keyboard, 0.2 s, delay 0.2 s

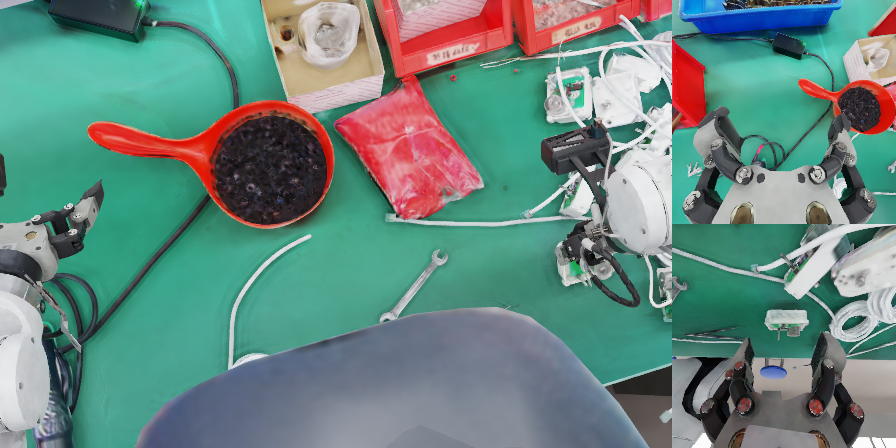R 307 959 157, 0 100 -1, 95 0 31, 84. L -310 823 190, -7 60 80, 99 -2 11, 120. Camera 1042, 0 98 19, 100 0 0

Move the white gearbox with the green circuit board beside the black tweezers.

R> d1 f24 e1 x1
